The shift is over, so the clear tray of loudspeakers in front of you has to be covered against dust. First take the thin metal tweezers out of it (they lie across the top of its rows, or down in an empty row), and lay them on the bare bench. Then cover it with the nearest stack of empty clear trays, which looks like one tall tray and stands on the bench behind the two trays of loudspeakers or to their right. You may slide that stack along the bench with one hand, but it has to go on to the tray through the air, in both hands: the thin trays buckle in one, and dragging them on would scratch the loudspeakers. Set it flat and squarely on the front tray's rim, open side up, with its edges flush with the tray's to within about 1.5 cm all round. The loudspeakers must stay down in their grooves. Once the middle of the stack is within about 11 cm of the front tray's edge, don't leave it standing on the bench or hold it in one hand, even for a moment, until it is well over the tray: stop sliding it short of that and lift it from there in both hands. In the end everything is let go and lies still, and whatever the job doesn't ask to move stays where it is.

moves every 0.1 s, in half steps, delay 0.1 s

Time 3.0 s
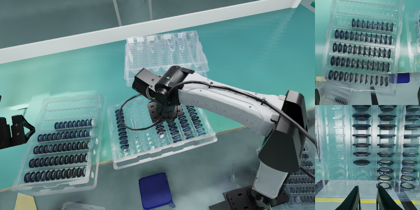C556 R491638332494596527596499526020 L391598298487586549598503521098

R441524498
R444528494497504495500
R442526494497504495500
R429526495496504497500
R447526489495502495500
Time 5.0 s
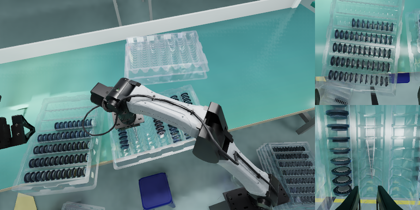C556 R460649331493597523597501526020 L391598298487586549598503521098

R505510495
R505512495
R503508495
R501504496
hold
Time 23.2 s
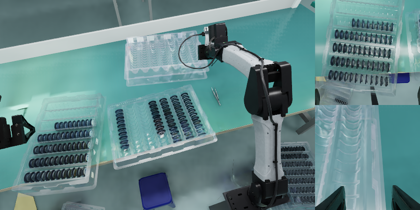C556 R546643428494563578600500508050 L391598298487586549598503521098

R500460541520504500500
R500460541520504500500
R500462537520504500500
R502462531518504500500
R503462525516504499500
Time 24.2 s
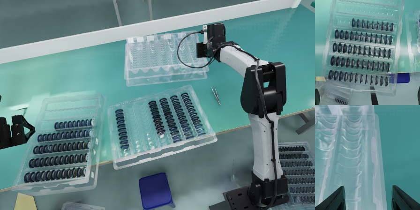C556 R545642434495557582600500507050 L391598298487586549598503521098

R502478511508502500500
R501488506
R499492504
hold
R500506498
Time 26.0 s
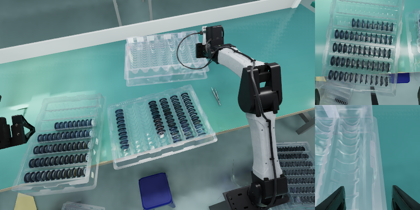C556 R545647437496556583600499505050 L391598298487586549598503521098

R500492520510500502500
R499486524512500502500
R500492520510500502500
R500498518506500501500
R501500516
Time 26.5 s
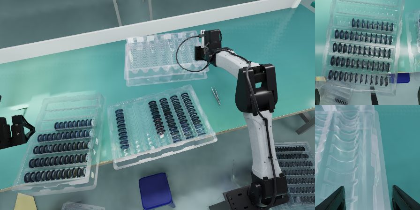C556 R545651439496555583600499505050 L391598298487586549598503521098

R501500516
R501506515
R502506511
R503506507
R504508503
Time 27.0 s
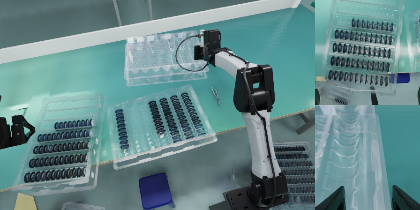C556 R545651441496554584600499505050 L391598298487586549598503521098

R504508503
R504508503
R504508503
R504508503
R502508502
R500508500
R500508498
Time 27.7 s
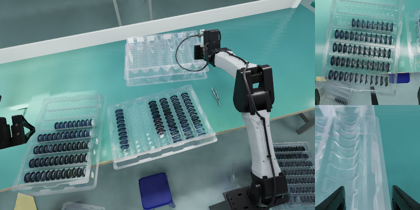C556 R545651442496553585600499505050 L391598298487586549598503521098

R500508498
R500508498
R498508498
R498508498
R498508498498500500460
R500508498498500500460
R495510497498498502469
R493512494496502501482
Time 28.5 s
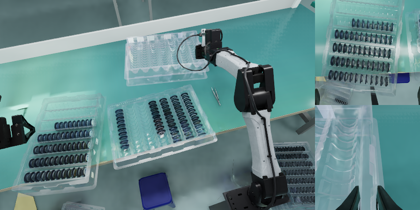C556 R546650442496552585600498506019 L391598298487586549598503521098

R493512494496502501482
R493512494496502501482
R495500497
R494488499
R493476503
R495466505
R495466503
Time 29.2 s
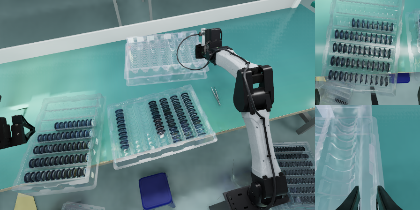C556 R546650442496553584600499505019 L391598298487586549598503521098

R496466501
R496466501
R496466501
R496466501
R496466501
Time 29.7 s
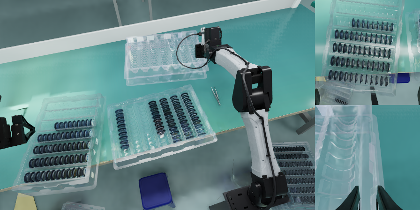C556 R546650443496555583600499505020 L391598298487586549598503521098

R496468499
R496468501506500501490
R498468502506500501490
R498468502506500501490
R498470502506500501490
R498470502506500501490
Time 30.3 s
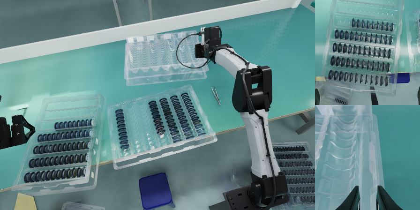C556 R546650443496556583600499505019 L391598298487586549598503521098

R498470502506500501490
R498472502506500501490
R498472502506500501490
R498472502506500501490
R498474502506500501490
R499474504508500502490
R501474506508498502490
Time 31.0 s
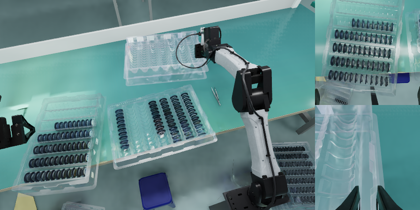C556 R545650442497557582600499504020 L391598298487586549598503521098

R501476506508498502490
R500476508508498502490
R500476508508498500490
R502476509508498500490
R502478509508498500490
R502478509508498500490
R502478509508498500490
R503478507508498500490
R501478506508498502490
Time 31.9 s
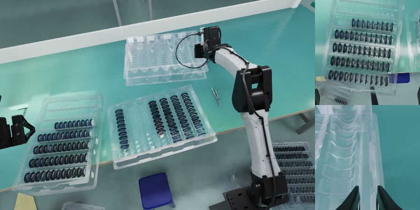C556 R545650442497557582600499504020 L391598298487586549598503521098

R500478508508500502490
R500480508506498501490
R500480508506498501490
R500480508506498501490
R500480508506498501490
R500480508506498501490
R500480508506498501490
R498480508506498501490
R498482508506498501490
R496482507506498501490
R497486505
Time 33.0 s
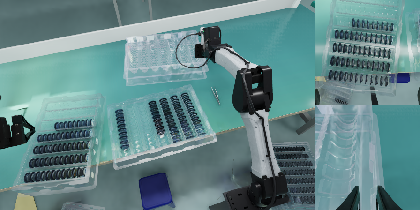C556 R545650442497557582600498505020 L391598298487586549598503521098

R497488505
R497492504
R497492504
R497492504
R497492504
R486492499504494503490 L511510527504500501460
R476492497504490503490 L522522552506500501460
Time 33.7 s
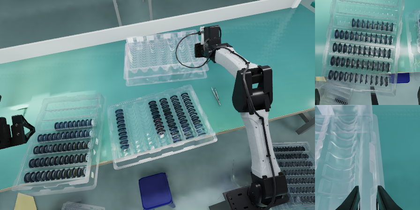C556 R545649442497556583600498505020 L391598299487586549598503521089

R467494493504484503490 L529532574510498502470
R471496494502484502490 L514524560510494502491
R462500488500482502490 L507522565512490502495
R452504484497478504490 L509520573513490505500
R445508480497474504490 L517528585513492505500
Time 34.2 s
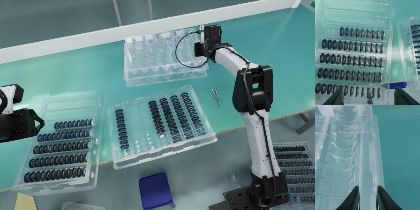C556 R544647443495554584600497508020 L398603307490585552598501518051

R447512479495476505490 L512522568511494504500
R439516477495474505490 L508522569512492502500
R432520473492474507490 L509520573516490503500
R426522472492474507490 L517526585515492505500
R430522473492476509490 L515524566511494504500
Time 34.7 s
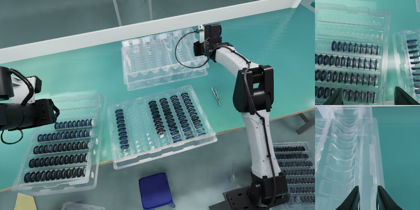C556 R542645443490552585599494515020 L403608321488582557598502519051

R425526470490476508490 L512522570513492505500
R421528469490476508490 L511520572516492503500
R417530468488476510490 L517526585516492503500
R423530467488478510490 L513524566512494502500
R433530470488480510490 L514524568511492504500
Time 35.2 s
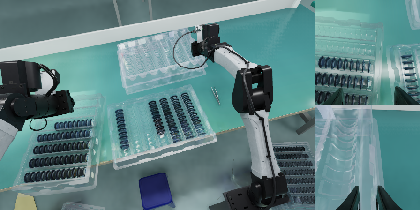C556 R537644442485551585598493521020 L409614334487578561598502519051

R441530471488484510490 L516522571513492505500
R448530473488486510490 L521526586515492505500
R454530474488488510490 L514520568514494503500
R454530474488490510490 L512514570516494503500
R456528476488490510490 L515506577520492504500
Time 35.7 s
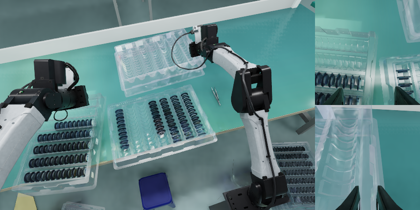C556 R535644441483551584597494524020 L414621345486577563598502519051

R461522480490490508490 L522514588520494504500
R473520484490492508490 L517510573516494503500
R488516489492496507490 L517504573518494504500
R505508497495502505490 L516496579522492505500
R518506502495506503490 L521500594524494503500
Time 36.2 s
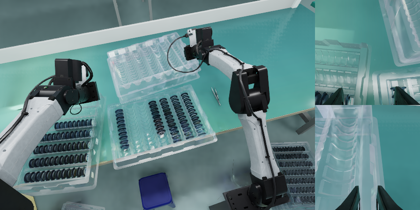C556 R527647438475553581595497531020 L418628356485574566598503520051

R523502505498508502490 L517502573518494504500
R523502505498508502490 L517508573516494503500
R523500505498508500490 L518504577518494504500
R518500504498508500490 L523504593522494503500
R514498503 L518504571518494502500
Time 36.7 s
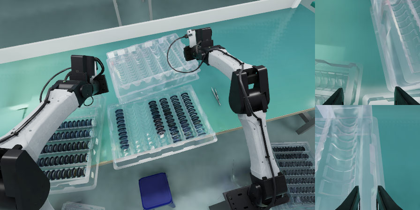C556 R526648437474555580595499532020 L423631371483568572598503521051

R513496505 L518508569516494503500
R513494507 L519504575518494504500
R511494506 L525502587520494502500
R511492506 L518506569516494503500
R511492506 L515508556512494502500
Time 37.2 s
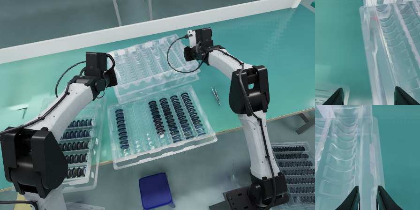C556 R526649437474556579595500531020 L429636384482563576598502521051

R511494506 L510502551512494502500
R511492506 L510496551512494502500
R509494506 L509500545512494502500
R509494506 L509506537510494502500
R509494506 L506508530508494502500
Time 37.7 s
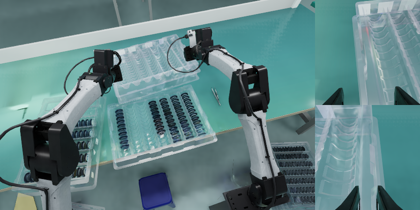C556 R526649437474556579595500531020 L432637391482559578598502521051

R509494506 L504504529508494502500
R509494506 L502500529508496502500
R507496506 L502500527508496502500
R507498506 L504502528506496501500
R507498506 L504504521506496501500
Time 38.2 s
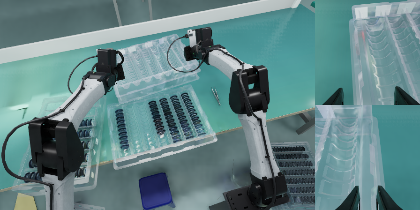C556 R526648437474556579595500531020 L433638396481557580598502522051

R507498506 L501506515504496501500
R507498506 L498508508
R505500503 L496506507
R504502503 L496506507
R504502503 L496506507
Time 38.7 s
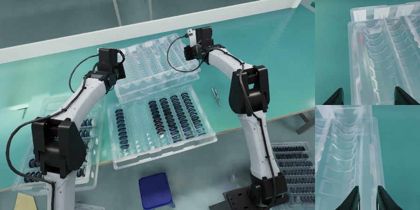C556 R526648437475555579595499531020 L434638397481557580598501522051

R504502503 L498506508
R504502503 L499502506
R504502503 L501496504
R504502503 L501492504
L502492502
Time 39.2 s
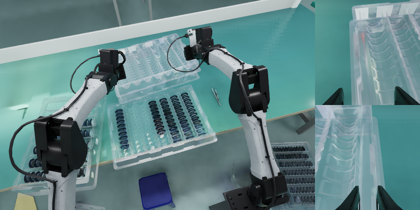C556 R526648437475555579595499531020 L433639398479556580597502524051

L500496502
hold
hold
hold
hold
hold
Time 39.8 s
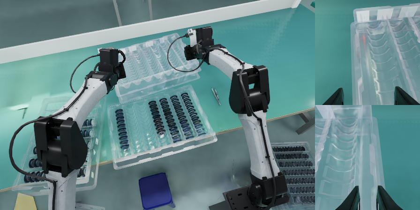C556 R527647438475555580595499530020 L434638398479555581597501524051

R498502500
R496504499
R496502499 L492520511502496502500
R496502499 L484536519502494502500
R498502500 L481546525502492502500
R498502500 L484536519502494500500
R498502500 L484524517504494501500
